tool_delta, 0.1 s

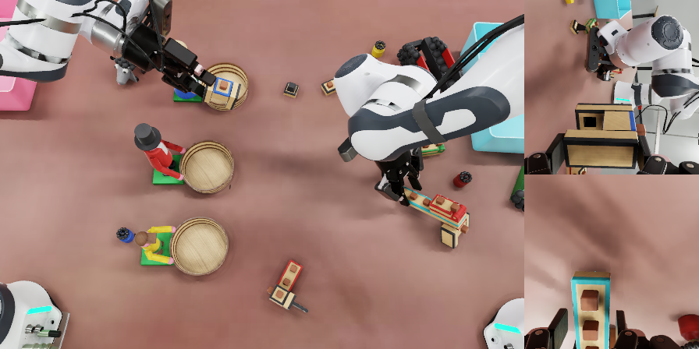R 318 857 284, 50 74 -45, 66 1 75, 45. L -117 652 435, 85 31 -43, 26 -95 -19, 63. Camera 896, -2 93 36, 100 2 0

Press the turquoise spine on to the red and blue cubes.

R497500499499502500499 L500500500500500500459
